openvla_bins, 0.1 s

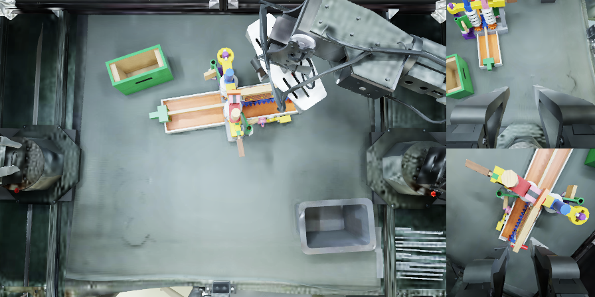R 86 -119 499, 0 5 100, -55 -84 4, 24. L -314 11 399, 69 6 72, -2 100 -7, 26. Camera 717, 0 -7 -100

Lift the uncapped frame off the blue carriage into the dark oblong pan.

128 126 131 127 129 141 94 128 128 128 128 128 128 104
